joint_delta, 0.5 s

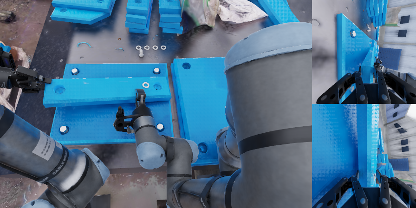R joints -7 -108 -153 13 31 -16, 401 12 92, 87 9 -48, 49 -11 87, 60. L joints -42 -116 -100 -118 54 67, 457 351 136, -4 -93 -36, 8 -36 93, 42. Camera 61 6 753, 41 -9 -91, -10 -99 5

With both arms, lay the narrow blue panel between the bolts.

R575750485138499650503 L508459495508496541462
